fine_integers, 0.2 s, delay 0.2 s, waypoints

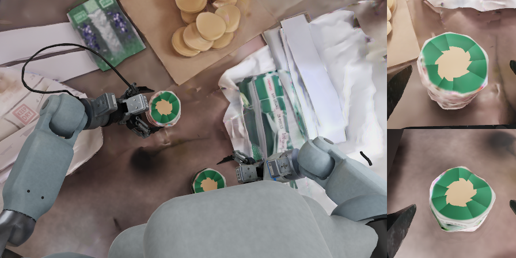R 152 -63 78, -1 77 -64, 100 1 0, 101. L 376 63 127, 6 -71 -71, -100 -8 0, 101. Camera 94 25 1429, 16 -3 -99, -20 -98 0
15221,-6300,7798,-16960,-17052,-7906,10140,37648,6300,12734,18389,-16963,7649,10061

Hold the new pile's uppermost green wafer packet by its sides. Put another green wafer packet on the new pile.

15364,-5402,6587,-16982,-17066,-7920,10140,38404,5928,12305,18431,-16960,7636,10136
